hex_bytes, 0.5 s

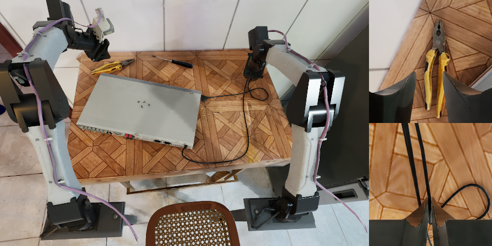R 352 640 566, 30 85 43, 92 -13 -38, 3. L -267 574 603, 54 61 58, 56 25 -79, 36. Camera 681, 8 89 46, 100 -9 0

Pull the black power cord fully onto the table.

7C78748447C777C8B5FFF80080080080080080095D
